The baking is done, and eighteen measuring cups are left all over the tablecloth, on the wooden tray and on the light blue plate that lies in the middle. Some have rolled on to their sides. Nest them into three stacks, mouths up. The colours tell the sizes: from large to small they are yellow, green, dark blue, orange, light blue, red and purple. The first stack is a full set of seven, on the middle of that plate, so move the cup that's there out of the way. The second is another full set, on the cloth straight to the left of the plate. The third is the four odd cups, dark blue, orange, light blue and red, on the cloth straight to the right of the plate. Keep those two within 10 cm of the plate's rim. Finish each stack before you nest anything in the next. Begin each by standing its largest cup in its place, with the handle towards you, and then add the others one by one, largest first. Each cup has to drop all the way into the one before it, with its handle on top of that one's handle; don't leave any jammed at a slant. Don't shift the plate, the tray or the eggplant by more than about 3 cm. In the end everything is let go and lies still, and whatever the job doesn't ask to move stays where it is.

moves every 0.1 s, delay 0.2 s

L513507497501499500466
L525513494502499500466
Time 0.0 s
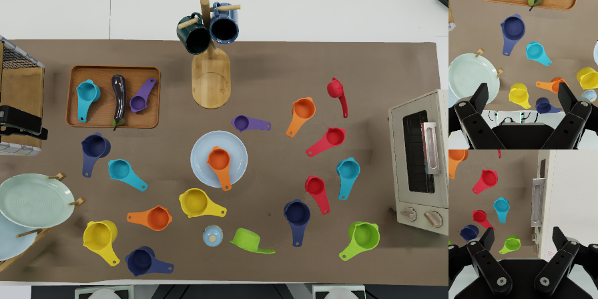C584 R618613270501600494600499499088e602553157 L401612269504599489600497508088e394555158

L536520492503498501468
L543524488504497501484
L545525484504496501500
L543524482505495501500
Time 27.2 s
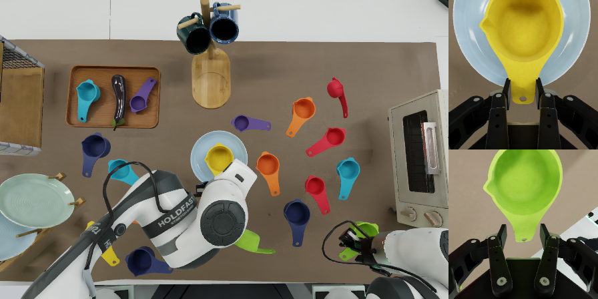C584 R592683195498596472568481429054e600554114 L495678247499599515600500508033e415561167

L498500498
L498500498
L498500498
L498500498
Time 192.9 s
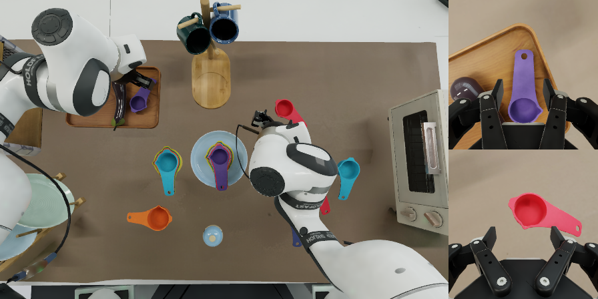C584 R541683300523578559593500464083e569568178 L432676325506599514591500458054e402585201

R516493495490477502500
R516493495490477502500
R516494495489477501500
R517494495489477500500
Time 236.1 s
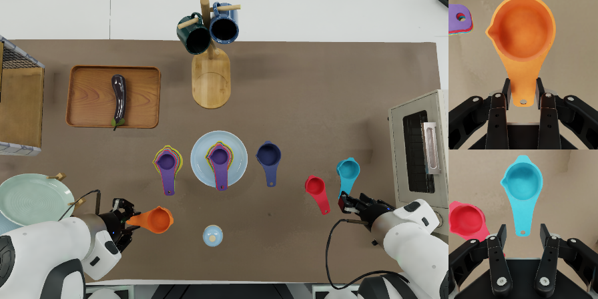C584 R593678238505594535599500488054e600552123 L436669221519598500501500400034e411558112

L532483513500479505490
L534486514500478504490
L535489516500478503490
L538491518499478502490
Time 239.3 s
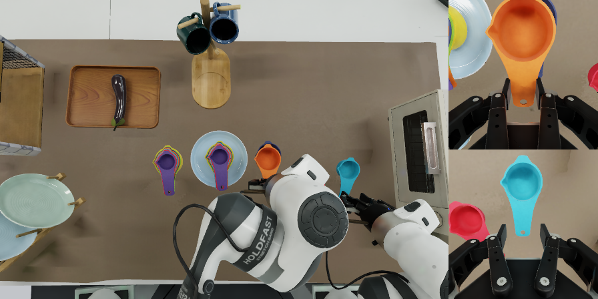C584 R594678238505594535599500488054e600552123 L529666248500599511600500500034e458585145

L508505513503495501490
L508504512503495500490
L508503512503496500490
L507503512503496500490
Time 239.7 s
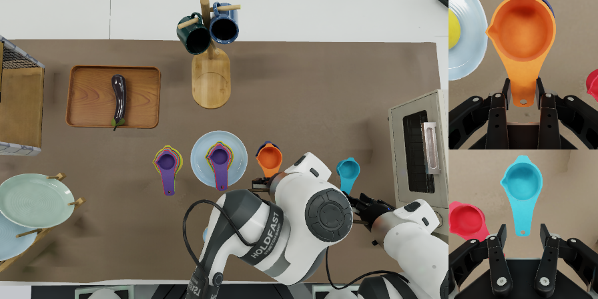C584 R594678238505594535599500488054e600552123 L531669249498599511600501503034e460588146

L507502513503496500490
L506500513503496500490
L505497512503497500490
L503496511503497500490
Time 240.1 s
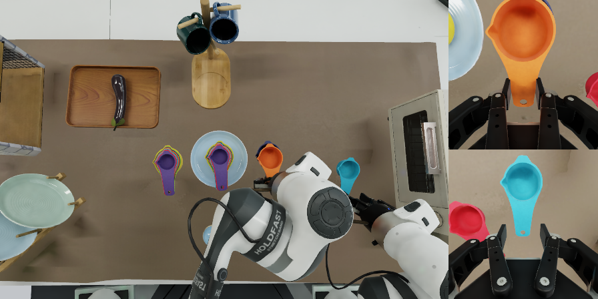C584 R594678238505594535599500488054e600552123 L533672249498599511600501505034e461590147

L503495510503497500490
L503494510503497500490
L503494510503498500490
L502495509503498500490
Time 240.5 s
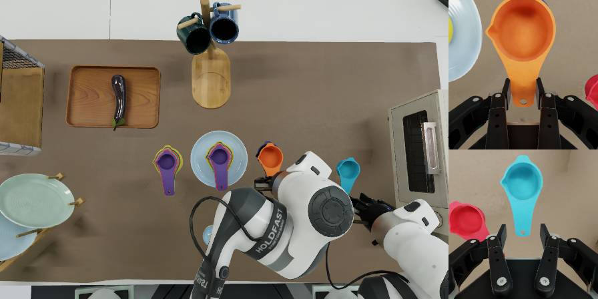C584 R594678238505594535599500488054e600552123 L533672250498599511600501506034e461591148

L500497507
L499498505
L499499503
hold
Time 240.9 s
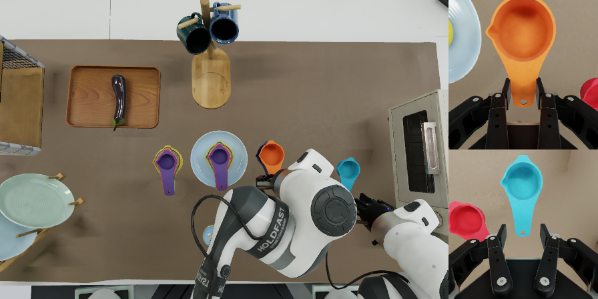C584 R594678238504594535599500488054e600552123 L534671252498599513600501508034e462591148

hold
hold
hold
hold
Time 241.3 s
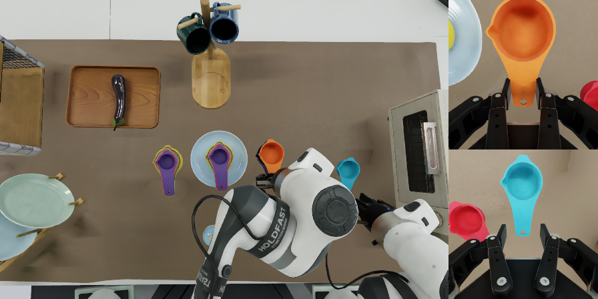C584 R593678238504594535599500488054e600552123 L534671253498599514600501508034e462592149

R500502501 L500501499
R500505503 L500503499
R500508503 L500505499
R501510504 L500506500
R502511504 L500507500
R503511505 L501507500
R504510506 L501508500
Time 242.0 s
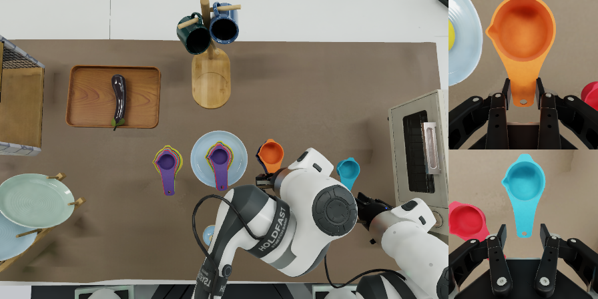C584 R593680238503594535599501489054e600551126 L534672253497599514600502508034e462592148

R505507505 L501506500
R504506506 L502507501
R503506507 L502507501
R503507507 L502508501
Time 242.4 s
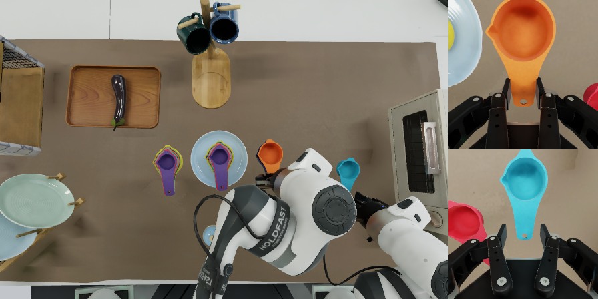C584 R593683239503594535599501489054e599551130 L533673252496599514600502508034e463593148

R503507507 L502509501
R503508507 L501510500
R503508507 L501512500
R503506507 L501511500
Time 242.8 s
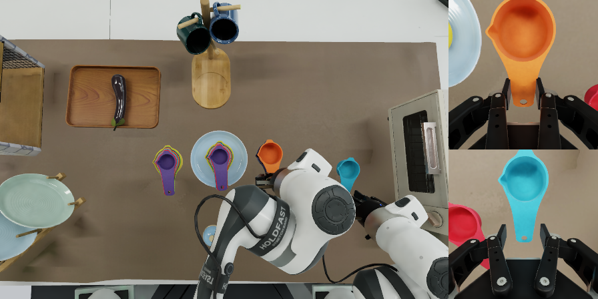C584 R593685239503594535599501489054e598550134 L534675253496599514600503508034e463594148

R503505506 L501512500
R503504506 L500513500
R502503506 L500512500
R502502505 L499513500
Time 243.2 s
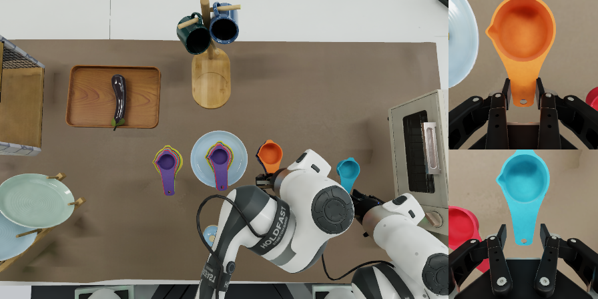C584 R593687240503594535599501489054e598550137 L534676253496599515600503508034e464595148

R502501505 L499514500
R502501505 L499512500
R502500505 L499510500
R502500504e503500504 L499507499
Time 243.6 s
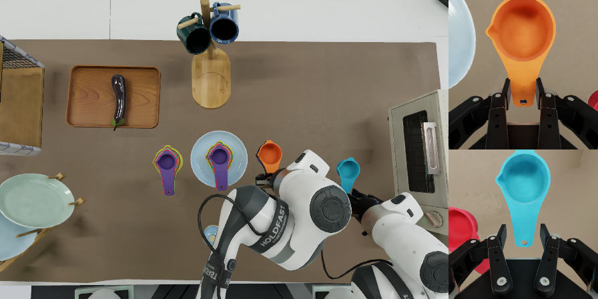C584 R593688240503594535599501489054e598550138 L534679253496599515600503508034e464596148

R502500504e503500503 L499505499
R502500502 L499504499
L499502498
L499501497
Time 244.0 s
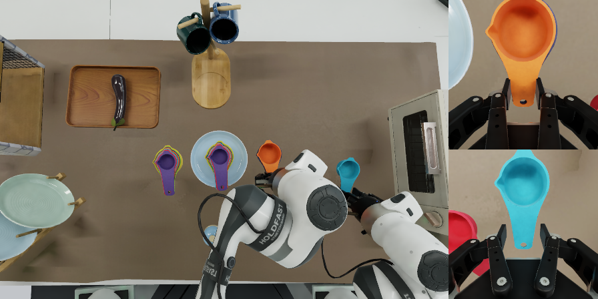C584 R594688241504594535599500488055e598550139 L534680253497599515600502508034e464596148

L499501496
L499501496
R498500499 L499501496
R498500499 L499501496
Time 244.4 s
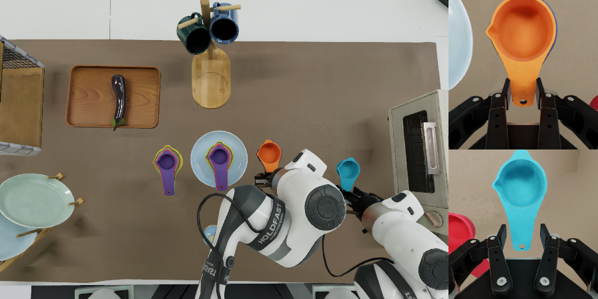C584 R594688242505594535599500488055e598550140 L534681254497599515600501509034e464596148

L499501497
L499501497
L499501498
L499501498
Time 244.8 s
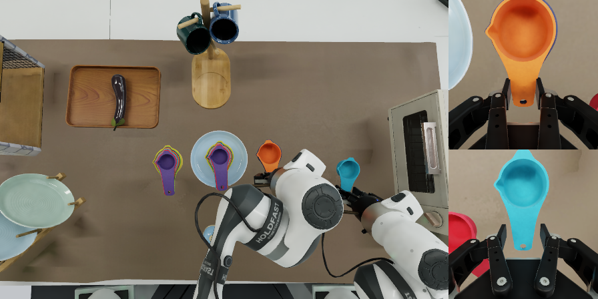C584 R594688242504594535599500488055e598550140 L534680253498599515600501508034e464595149

L500501498
R500499499499500500460 L500501498499499501516
R500499500499500500460 L500501498499499501516
R500498500500500500460 L500491498499499501516
R500497501500500500463 L500480500500499500509
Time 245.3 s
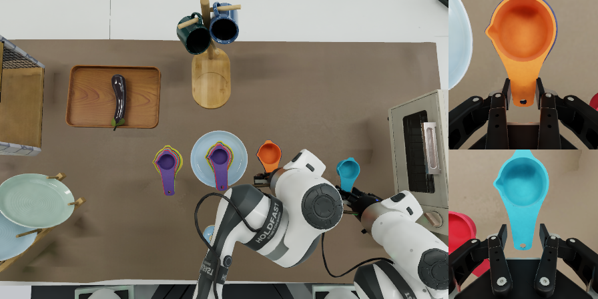C584 R594688241504594534599500488045e598550140 L534681253498599514600501508038e464595149

R500485500500500500466 L497467507
R500473500500500500466 L494459510
R494461501499498500466 L486460516
R488453500499496501490 L480465521
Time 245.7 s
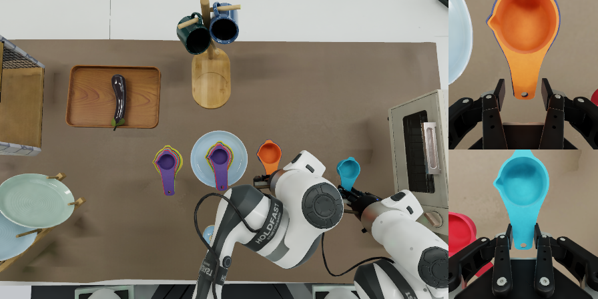C584 R594688242505594533599499487034e599550138 L534679251499599511600501508050e463594149

R477454500498495501490 L474472525503501502500
R469460501498494501490 L470479527503501503500
R462470502498494501490 L467483528503501503500
R459478504497494501490 L466483528503500503500
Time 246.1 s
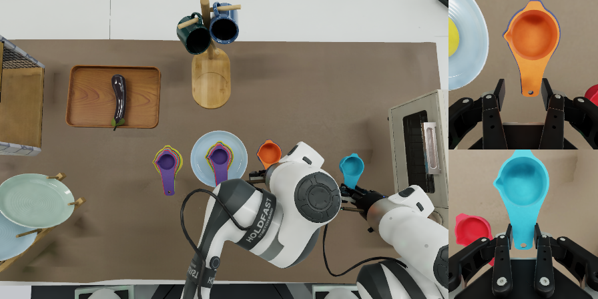C584 R589675244505595531599499489034e602551130 L529671256501599511600499508050e461590150

R457484505496494501490 L466483527503500503500
R455487506496495501490 L466483527503500503500
R454491508495495501490 L466483527503501503500
R453495510495496501490 L466484528504501503500
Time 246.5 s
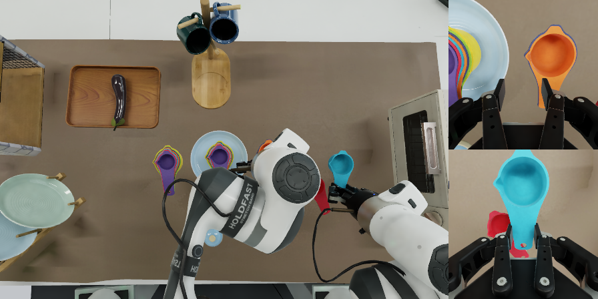C584 R577668245503596529600499495034e603551128 L520670262500599510600499509050e459588153

R452498511495497501490 L466484528504501503500
R452500512495497501490 L467484528504500503500
R451501512494497501490 L467484529504500502500
R451501512494497502490 L467484529504500502500
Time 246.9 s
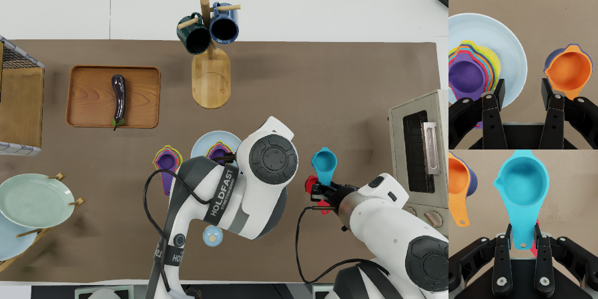C584 R564665247502597526600498500034e601551132 L512669268500599510600499508050e457587156

R451502512494497502490 L467483530504501502500
R451503512494497501490 L467483529504501503500
R464504509495498501490 L475485523504501503500e497499505
R466507508496499501490 L477485522504501503500
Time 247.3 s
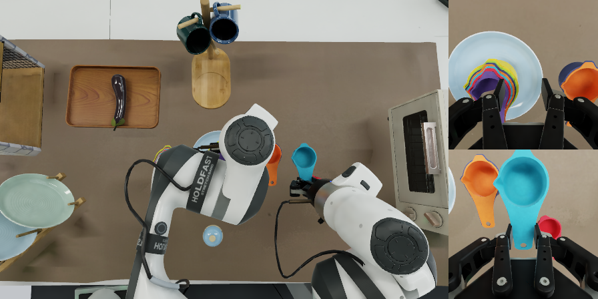C584 R551664249500598521600499505034e597550139 L504667275500600510600499508050e456586158

R470508508496499501490 L479486519504500503500
R471508506496499502490 L480487519504500503500
R476507505497499502490 L483488517504500502500
R480509504497500502490 L484488516503500502500
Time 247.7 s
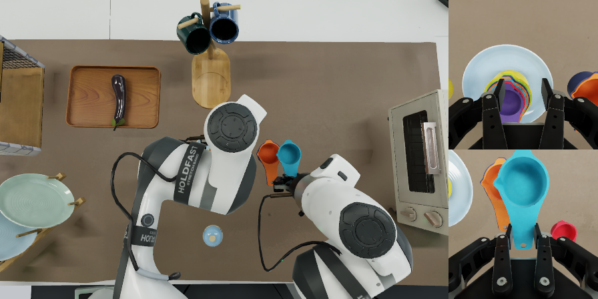C584 R542666251500598519600498507034e594551145 L499666278500599511600499508050e455586160

R484511503497500501490 L486488515503500502500
R486512502497500501490 L487487515503500502500
R487512501497500501490 L488487514503501502500
R488511501497500502490 L488487514503501502500
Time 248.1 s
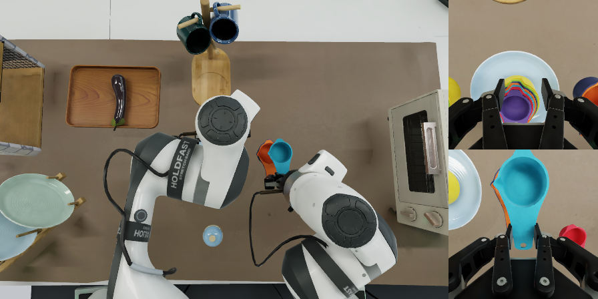C584 R538667252500598518600498508034e592552149 L496666280499599511600500509050e454586161

R488510502 L489486514503501502500
R488510502 L489486514503500502500
R489509502498500502490 L491486513503500502500
R490507501 L493486511503500502500
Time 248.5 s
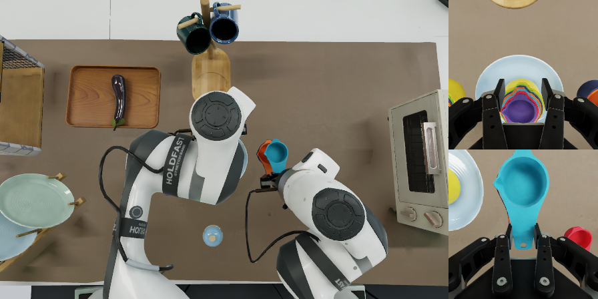C584 R537670253500599516600498509034e591552152 L493666282499599511600500508050e454586162

R491505501 L494486510503500502500
R492504501 L495487509503501502500
R493503501 L496487509503501502500
R494503501 L496487509503500502500
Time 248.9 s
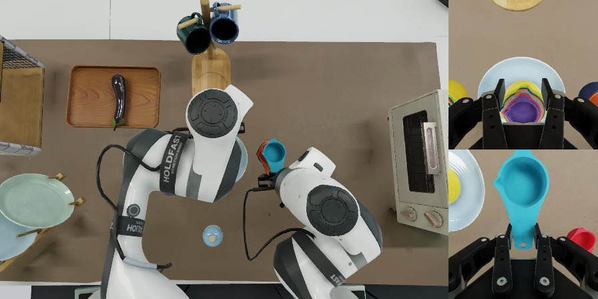C584 R536671253501599515600498510034e590552153 L492666283499599511600500508050e453585163

R495502501 L496488508503500502500
R497502501 L498490506503500502500
R499501502 L499494503
R500501502 L500498501
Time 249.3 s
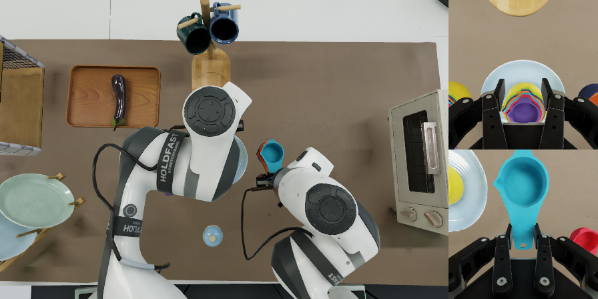C584 R534672253499599514600499509034e589553154 L491663285499599513600500508050e453585163

R501500502
R502500502
R502500501
hold
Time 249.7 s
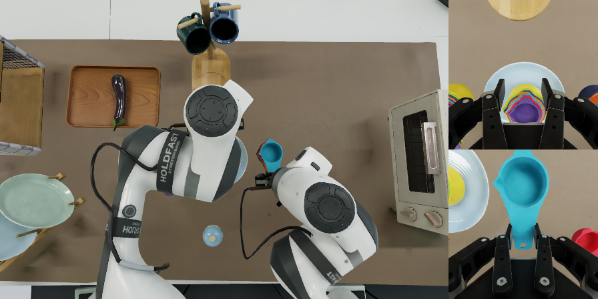C584 R533672253499599514600500509034e589553154 L491662285498599514600501507050e453585163

hold
hold
hold
hold
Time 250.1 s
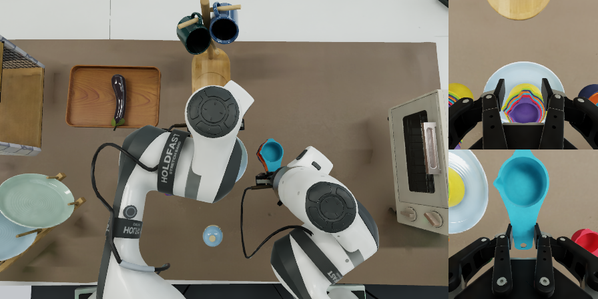C584 R534672253499599514600500508034e589553154 L492662285498599514600501507050e453585163

hold
hold
hold
hold
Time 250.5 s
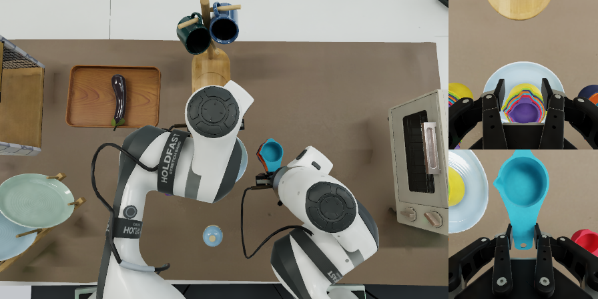C584 R534672253499599514600500509034e589553154 L492662285498599514600501508050e453585163

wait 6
R500503499
R500506499
R500508498
R500509499
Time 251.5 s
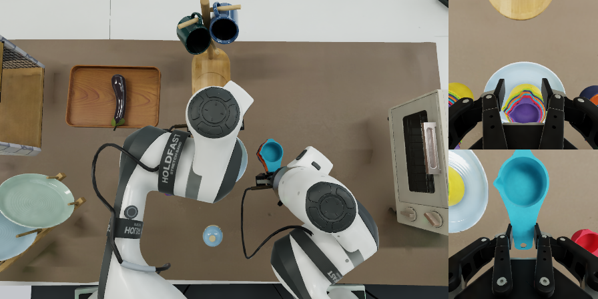C584 R534672253499599514600500509034e589553154 L491663285497599514600502508050e454585163

R500510499
R500510500
R500509501
R500509501
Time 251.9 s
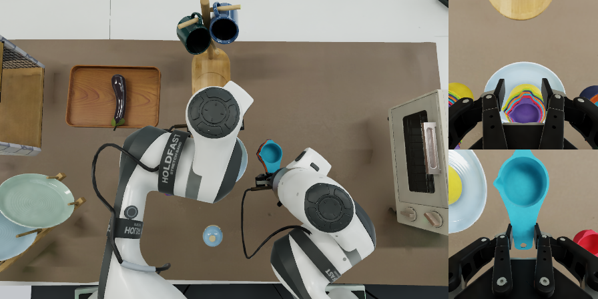C584 R534675252498599514600500509034e589553155 L491663285497599514600502508050e454585163

R500509501
R500508501
R501508501
R501509501
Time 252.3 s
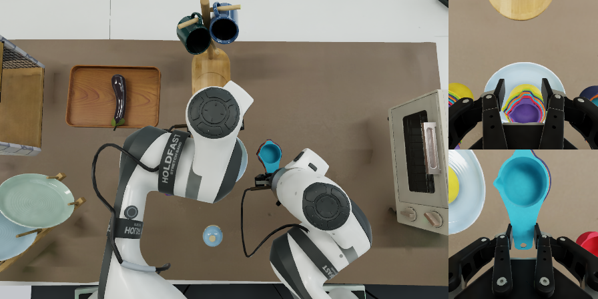C584 R534677252498599514600501510034e588553157 L491663285497599514600502508050e454585163

R501508501
R501506501
R501503501
R501501501
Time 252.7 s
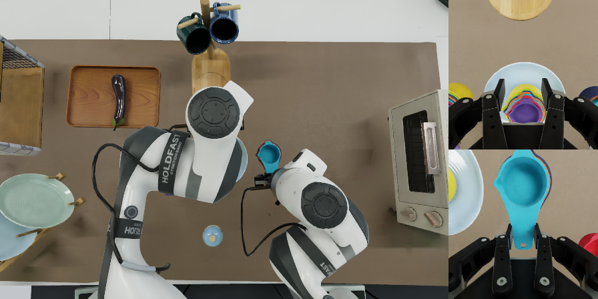C584 R534680252498599514600501510034e588554158 L491663285497599514600502508050e454585163

hold
hold
hold
hold
hold
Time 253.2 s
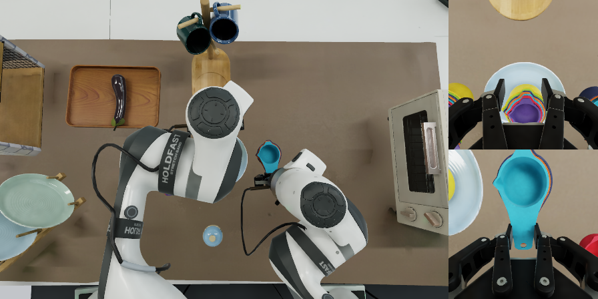C584 R534680252498599514600501510034e588554158 L491663285497599514600502508050e454585163

hold
hold
hold
hold
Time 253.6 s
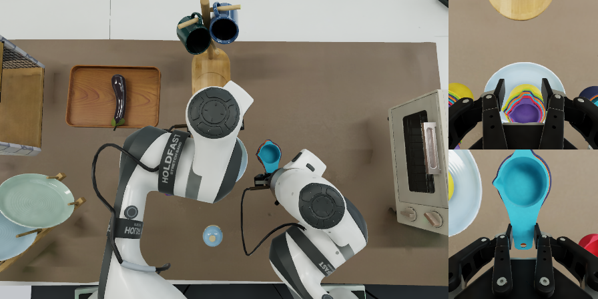C584 R534680253499599514600500509034e588554158 L491663285497599514600502508050e454585163

hold
R500500500500500500520
R500500500500500500520
R500486500500500500520
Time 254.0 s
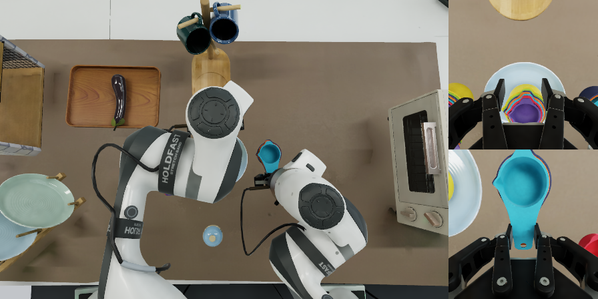C584 R534680253499599514600500509034e588554158 L491663285497599514600502508050e454585163

R501472499500499500513
R512467493500496500500
R524464485499494499500
R536472476498491500500
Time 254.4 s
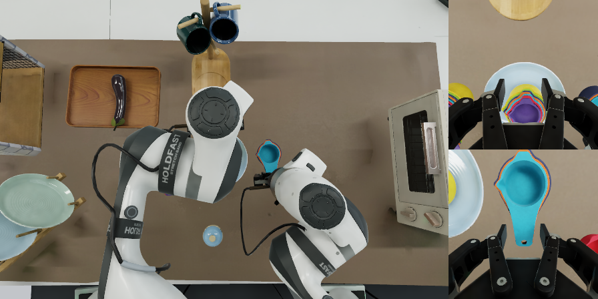C584 R534678253498599515600500509054e588554157 L491663285497599514600502508050e454585163

R544481469498489500500
R548491465498489501500
R548496463498489502500
R546498463498489502500
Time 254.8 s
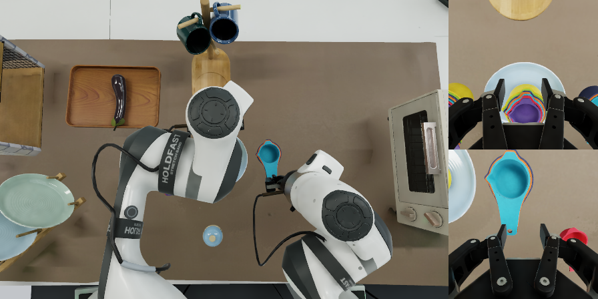C584 R542672250500599516599498516054e592552149 L491663285497599514600502508050e454585163

R544498465499488503500
R542498466499488503500
R541499467499488504500
R528497474499491504500
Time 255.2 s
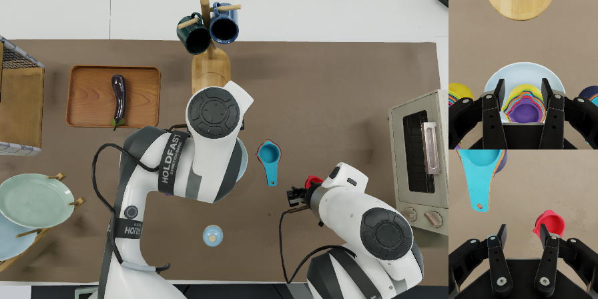C584 R558673242500599514596496527054e598550139 L491663285497599514600502508050e454585163

R525498476500492504500
R522498478500492504500
R521500479500492504500
R517499482500494504500
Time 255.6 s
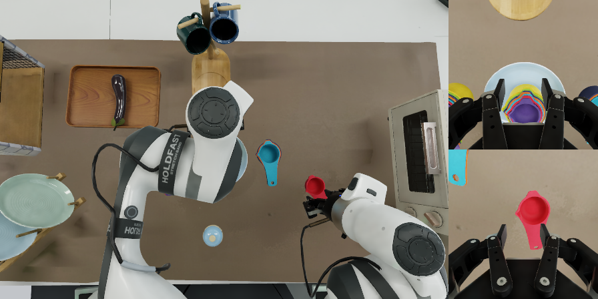C584 R566674236499599513594496534054e602551132 L491663285497599514600502508050e454585163

R514500484500494504500
R511501486500495504500
R510501488500495504500
R509501489500495503500
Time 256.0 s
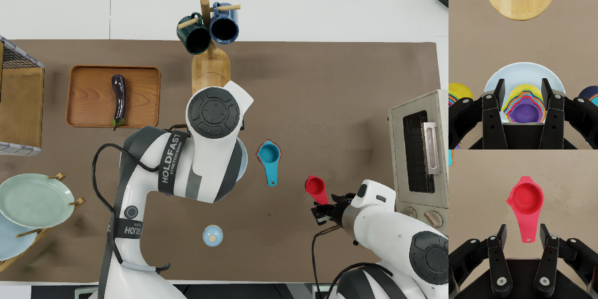C584 R572676233498599512592497538054e604551128 L491663285497599514600502508050e454585163

R508501490500495503500
R508500490501495503500
R508500490501495503500
R508500490501495503500
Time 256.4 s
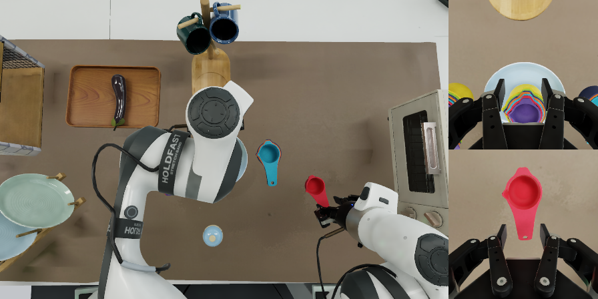C584 R574677231497599512592498540054e605551128 L491663285497599514600502508050e454585163

R506498491501496503500
R504496493501497503500
R503495494500497503500
R502495495500497502500
